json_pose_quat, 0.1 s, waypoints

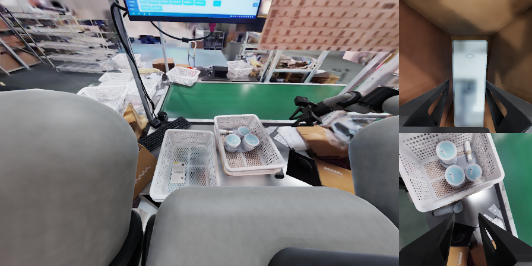R 494 -419 313, 26 39 -88, 94 -30 14, 47. L 332 432 146, 30 -16 -94, -48 -88 0, 70. Base. Camera 64 62 678, 69 -1 -73, 0 -100 2
{"right": {"position": [0.494, -0.419, 0.313], "rotation": [0.082, -0.774, -0.585, -0.227], "gripper": 0.047}, "left": {"position": [0.332, 0.432, 0.146], "rotation": [0.040, 0.954, -0.246, 0.165], "gripper": 0.070}, "base": [0.000, 0.000, 0.000]}

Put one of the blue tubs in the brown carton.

{"right": {"position": [0.495, -0.419, 0.313], "rotation": [0.077, -0.772, -0.587, -0.229], "gripper": 0.048}, "left": {"position": [0.330, 0.431, 0.205], "rotation": [0.043, 0.953, -0.248, 0.170], "gripper": 0.072}}
